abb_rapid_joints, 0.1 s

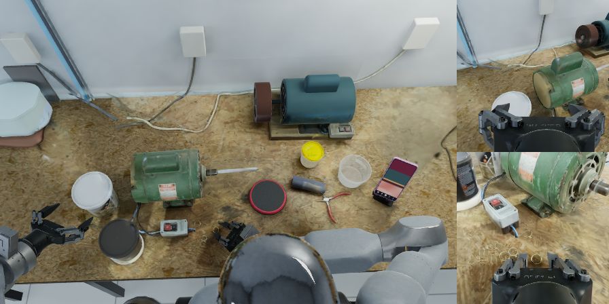R joints -23 52 -70 120 62 -21 41, 318 96 24, 48 60 -64, 78 -62 0, 35. L joints 143 -52 -113 -122 -52 35 51, 303 456 280, 74 -30 -60, -39 -92 -1, 102. Camera -41 46 1210, 48 0 -88, -3 -100 -2
T_ROB_R: MoveAbsJ [-23.3,52.4,-70.3,119.8,62.4,-21.2,40.6], vmax, fine, tool0;
T_ROB_R: g_MoveTo 35.0;
T_ROB_L: MoveAbsJ [142.7,-51.8,-113.0,-122.4,-51.5,35.0,51.1], vmax, fine, tool0;
T_ROB_L: g_MoveTo 101.8;

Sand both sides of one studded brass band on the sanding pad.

T_ROB_R: MoveAbsJ [-23.5,53.5,-70.4,118.1,62.2,-20.8,40.1], vmax, fine, tool0;
